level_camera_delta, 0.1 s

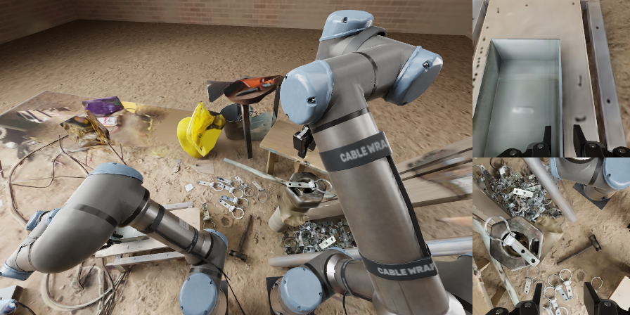R 192 408 405, 0 100 0, -76 0 -64, 44. L -569 916 353, 58 81 8, 14 0 -99, 25. Camera 1090, -2 73 68, 100 3 0

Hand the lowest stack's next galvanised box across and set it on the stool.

R500500500500500500501 L496485500500500500519
